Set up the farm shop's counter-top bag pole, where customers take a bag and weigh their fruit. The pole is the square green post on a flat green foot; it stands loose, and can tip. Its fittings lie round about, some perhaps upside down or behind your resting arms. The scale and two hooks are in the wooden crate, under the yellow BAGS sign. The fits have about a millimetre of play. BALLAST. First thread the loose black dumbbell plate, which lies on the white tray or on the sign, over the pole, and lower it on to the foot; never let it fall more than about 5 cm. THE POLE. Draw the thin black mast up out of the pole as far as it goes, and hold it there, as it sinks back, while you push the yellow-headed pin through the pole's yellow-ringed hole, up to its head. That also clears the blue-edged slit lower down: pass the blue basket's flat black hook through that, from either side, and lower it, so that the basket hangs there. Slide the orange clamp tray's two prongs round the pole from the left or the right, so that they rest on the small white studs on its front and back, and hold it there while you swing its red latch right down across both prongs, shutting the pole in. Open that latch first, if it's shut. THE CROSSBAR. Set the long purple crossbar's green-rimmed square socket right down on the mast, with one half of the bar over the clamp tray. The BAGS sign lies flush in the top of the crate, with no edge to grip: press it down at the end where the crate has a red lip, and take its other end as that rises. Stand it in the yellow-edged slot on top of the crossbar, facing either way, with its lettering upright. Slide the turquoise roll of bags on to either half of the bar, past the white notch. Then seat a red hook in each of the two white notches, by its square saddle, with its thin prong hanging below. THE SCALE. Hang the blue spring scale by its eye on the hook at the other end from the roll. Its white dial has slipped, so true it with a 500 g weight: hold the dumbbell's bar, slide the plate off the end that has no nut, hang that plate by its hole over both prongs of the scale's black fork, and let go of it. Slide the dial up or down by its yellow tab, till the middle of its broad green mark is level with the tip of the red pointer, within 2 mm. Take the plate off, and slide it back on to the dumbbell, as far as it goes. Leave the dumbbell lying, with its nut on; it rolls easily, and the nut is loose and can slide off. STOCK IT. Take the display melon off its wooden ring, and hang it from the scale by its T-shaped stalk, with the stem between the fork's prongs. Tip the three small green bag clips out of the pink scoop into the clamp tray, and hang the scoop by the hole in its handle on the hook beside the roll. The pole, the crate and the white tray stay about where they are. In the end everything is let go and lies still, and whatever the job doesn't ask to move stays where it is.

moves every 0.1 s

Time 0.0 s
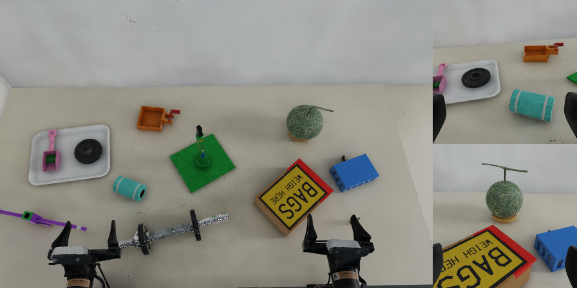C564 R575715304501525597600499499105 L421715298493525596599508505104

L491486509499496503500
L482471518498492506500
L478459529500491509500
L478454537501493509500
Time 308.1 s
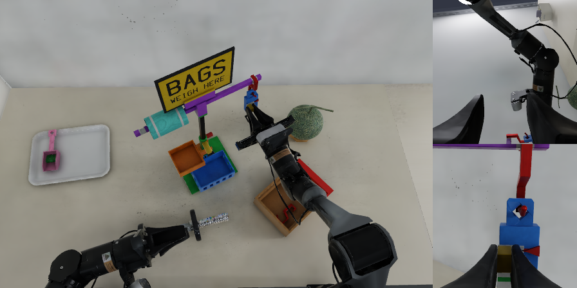C564 R522691370453490588588496547012 L485674285595494532503600508047

R500508500 L503512506479504503540
R499509500 L503513507477504503527
R499507500500500500521 L503514507477504503514
R500506500499500499521 L504514507477503503500
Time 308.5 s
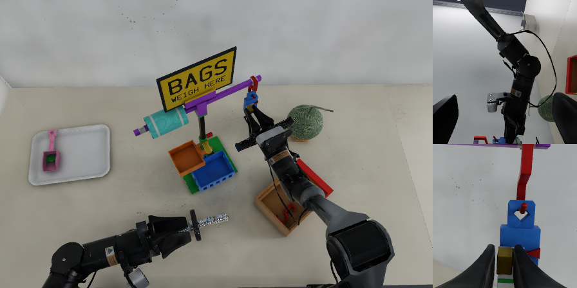C564 R522692370453488587588496547023 L486679288596504529501599483082

R507507489499500499515 L503509505484502502500
R513508478 L502504504491501501500
R516508469 L501501502497501501500
R519505468 L501500502
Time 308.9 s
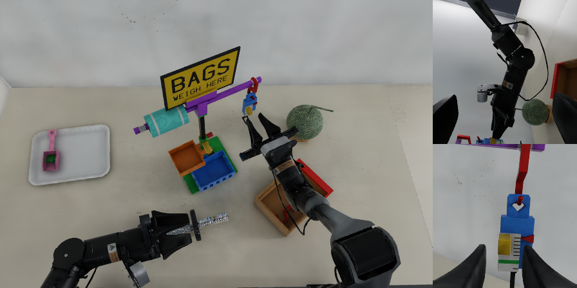C564 R526694363453490588588497547031 L486680288596508528500597474083

R520510474493501501500
R521517480487503502500 L501499502
R520524490480505503500
R519530496476506503500
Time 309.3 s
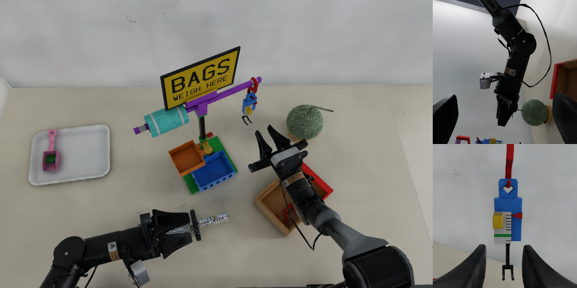C564 R532698357456499590590503544031 L486680289596508527499596473083

R518533499474507503500
R519534500474508504500
R519533499474509505500
R519531499475510505500
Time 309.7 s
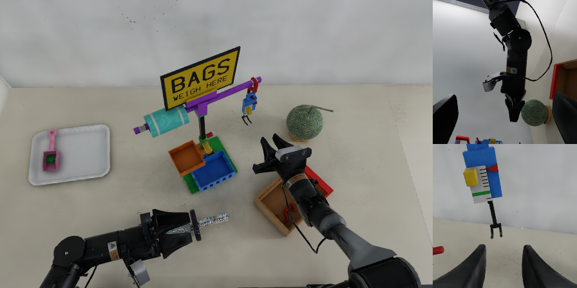C564 R537708356462522590592516535031 L486680289596508527499596473083

R519528497476511505500
R519527496476511505500
R518527494476511506500
R518526493476512506500
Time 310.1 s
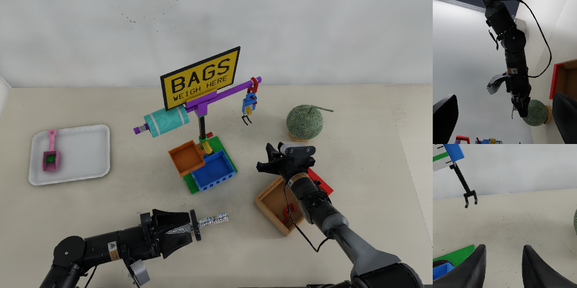C564 R542717354471544585594527518031 L486680289596508527499596473083

R518525491477512506500
R518525489477513505500
R518525487477513505500
R517525485477513505500
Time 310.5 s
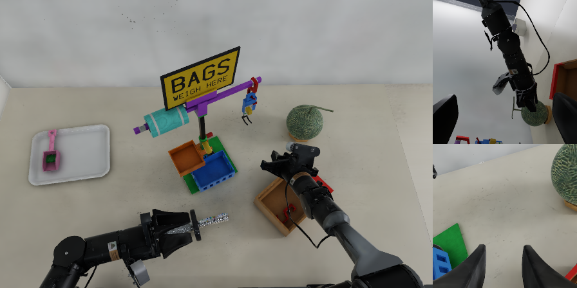C564 R546725350479562575594533498031 L486680289596508527499596473083

R516524483477514504500
R515524481477514504500
R516524480477515503500
R516524478477514502500
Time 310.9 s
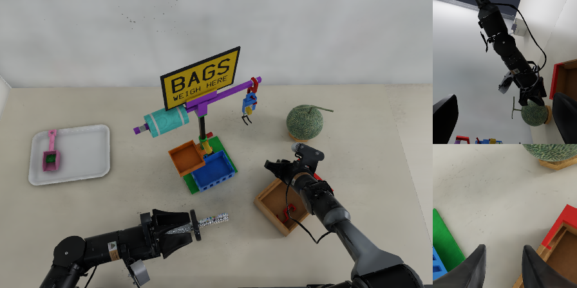C564 R550732345486578562591535477031 L486680289596508527499596473083

R516524476476514502500
R515523475476515502500
R513522473476516502500
R512521471476516502500
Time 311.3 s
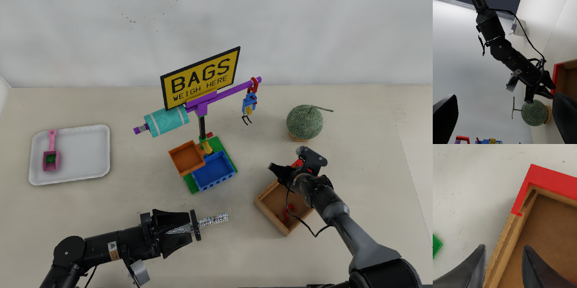C564 R554738337492590543586528457031 L486680289596508527499596473083

R512520470476516501500
R512519469476516501500
R511517468477516500500
R509515470479515500500
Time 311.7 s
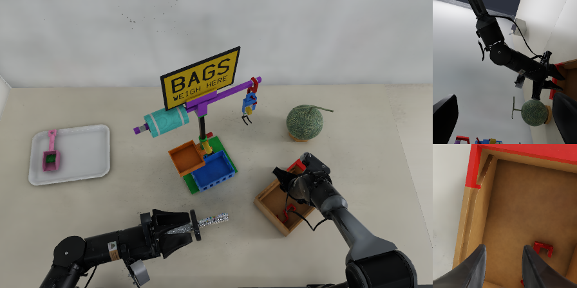C564 R556743329497597523577517439031 L486680289596508527499596473083

R508512475482512499500
R507510480485510499500
R506509483488508499500
R505509484490507499500
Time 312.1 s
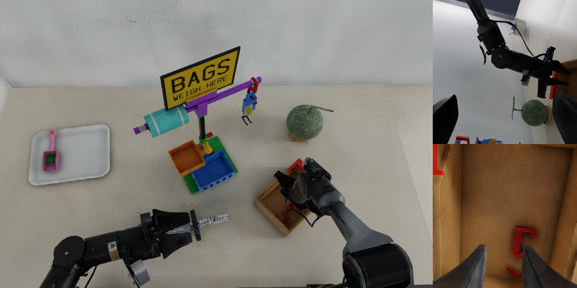C564 R557746324499599511572508431031 L486680289596508527499596473083

R505508486490506499500
R505508486491506499500
R505508485490506498500
R505507486491506498500
